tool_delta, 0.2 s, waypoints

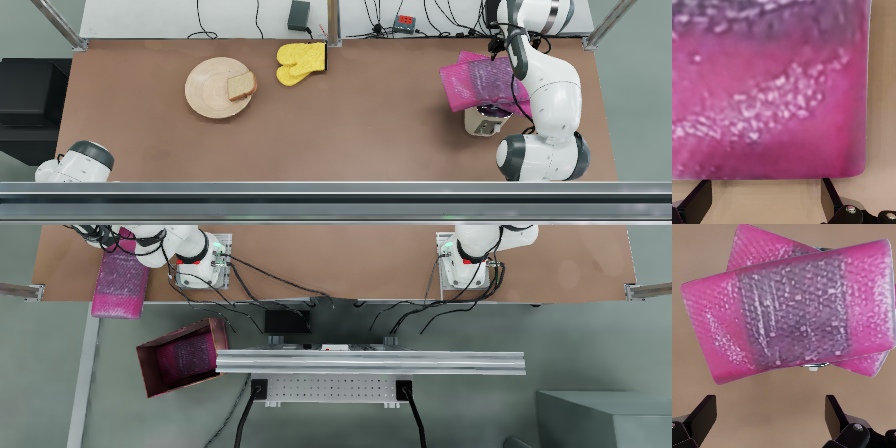R 571 1185 878, 0 100 -6, 100 -1 -5, 89. L -860 1608 410, 0 100 0, -100 0 -3, 89. Camera 2358, 0 97 25, 100 0 0

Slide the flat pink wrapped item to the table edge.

R500500500 L537515500501500489500
